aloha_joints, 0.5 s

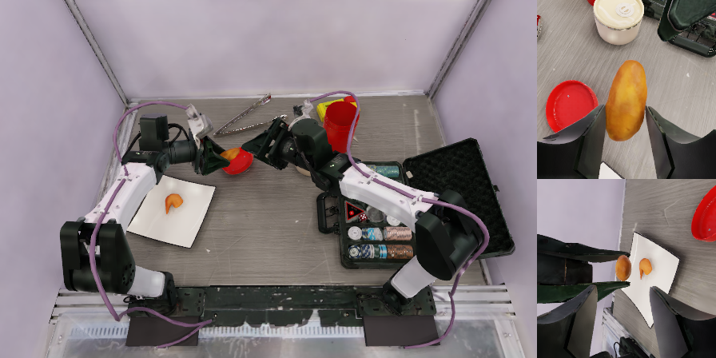R joints 42 91 66 5 -6 62, 335 61 255, 62 71 -33, 12 -50 -86, 48. L joints -4 82 58 -15 59 30, 340 145 219, 34 -88 -32, -92 -38 8, 35. Camera -167 5 971, 50 2 -87, 0 -100 -3
[-0.066, 1.433, 1.020, -0.270, 1.035, 0.528, 0.41, 0.725, 1.590, 1.156, 0.095, -0.108, 1.084, 0.55]

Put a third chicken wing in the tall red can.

[-0.065, 1.407, 1.024, -0.227, 1.068, 0.521, 0.00, 0.742, 1.566, 1.145, 0.106, -0.106, 1.080, 0.55]
